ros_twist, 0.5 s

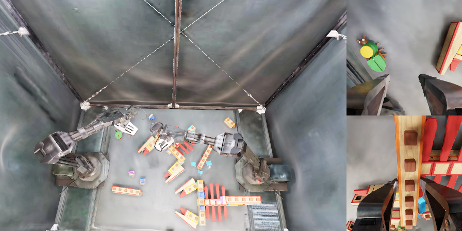R 127 18 87, -7 -7 -99, 70 -71 0, 31. L 193 272 114, -1 0 -100, -47 -88 0, 46. Camera -220 17 1235, 43 -1 -90, 2 -100 2

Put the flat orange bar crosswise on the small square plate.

right_twist: {linear: {x: -0.003, y: 0.010, z: -0.003}, angular: {x: 0.00, y: 0.00, z: 0.00}}
right_gripper: {position: 0.000}
left_twist: {linear: {x: 0.000, y: -0.001, z: 0.000}, angular: {x: 0.00, y: 0.00, z: 0.00}}
left_gripper: {position: 0.047}
